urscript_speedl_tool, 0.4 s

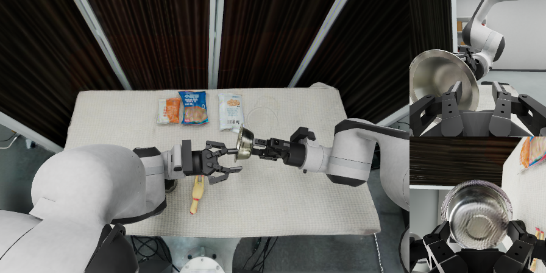R 160 680 271, -98 0 20, 2 100 6, 83. L 101 669 221, 100 -1 7, 7 0 -100, 45. Camera 878, 1 91 41, 100 -1 0

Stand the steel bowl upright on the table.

speedl(in_tool([0.000, 0.000, 0.000, 0.00, 0.00, 0.00]), a=5) # right
rq_move(37) # right
speedl(in_tool([0.000, -0.001, 0.001, 0.00, 0.00, 0.00]), a=5) # left
rq_move(120) # left
